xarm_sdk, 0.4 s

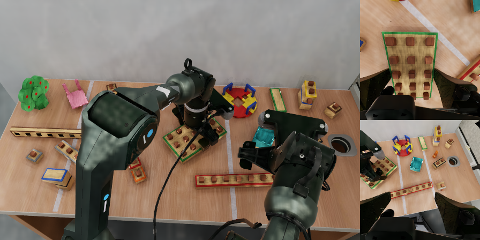R 186 -217 158, 44 -8 -89, -18 -98 0, 100. L 330 -46 29, 1 -1 -100, -78 -63 0, 95. Camera -112 -31 712, 58 3 -81, 6 -100 0
right.set_servo_cartesian([185.6, -216.9, 157.8, -179.9, -26.7, -10.3])
right.set_gripper_position(850)
left.set_servo_cartesian([329.6, -46.2, 29.0, -179.8, -1.1, -51.1])
left.set_gripper_position(812)

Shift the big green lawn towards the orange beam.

right.set_servo_cartesian([185.6, -217.0, 157.7, -180.0, -26.8, -10.3])
left.set_servo_cartesian([332.2, -21.3, 67.8, -177.7, -3.1, -64.9])
left.set_gripper_position(461)
